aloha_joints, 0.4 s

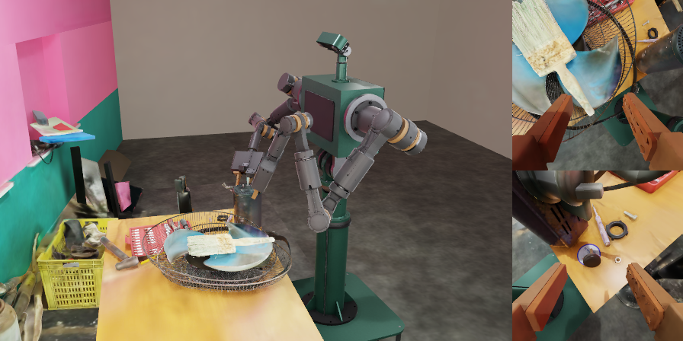R joints 117 -41 15 136 12 -55 -135, 309 -226 114, 46 55 -70, 70 -71 -9, 43. L joints -123 -95 124 -133 -36 133 -32, 409 217 269, 21 -40 -89, -59 -78 21, 36. Camera 942 1678 911, -32 -88 -34, -94 34 0
[-2.147, -1.664, 2.157, -2.329, -0.636, 2.314, -0.564, 0.50, 2.047, -0.724, 0.259, 2.375, 0.203, -0.958, -2.351, 0.59]

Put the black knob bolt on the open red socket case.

[-2.147, -1.664, 2.157, -2.329, -0.636, 2.314, -0.564, 0.50, 2.025, -0.738, 0.176, 2.254, 0.125, -0.824, -2.467, 0.61]
